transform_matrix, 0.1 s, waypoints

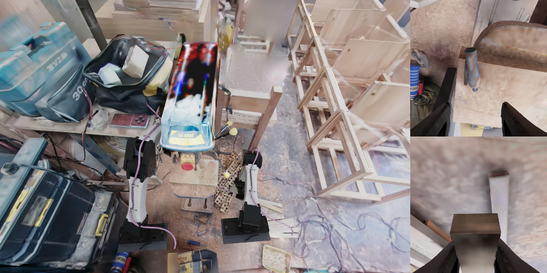R 232 -332 94, -13 -24 -96, 90 -43 -2, 27. L 370 90 525, -19 -1 -98, 6 -100 -1, 42. Camera -108 -44 1403, 55 -3 -83, -7 -100 0
right matrix: 0.407 0.904 -0.131 0.232 0.871 -0.428 -0.241 -0.332 -0.274 -0.017 -0.962 0.094; gripper: 0.027
left matrix: 0.980 0.064 -0.189 0.370 0.064 -0.998 -0.007 0.090 -0.189 -0.005 -0.982 0.525; gripper: 0.042

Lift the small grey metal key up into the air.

right matrix: 0.359 0.926 -0.113 0.224 0.889 -0.377 -0.260 -0.336 -0.283 -0.007 -0.959 0.083; gripper: 0.000
left matrix: 0.965 0.073 -0.252 0.364 0.077 -0.997 0.004 0.094 -0.251 -0.023 -0.968 0.523
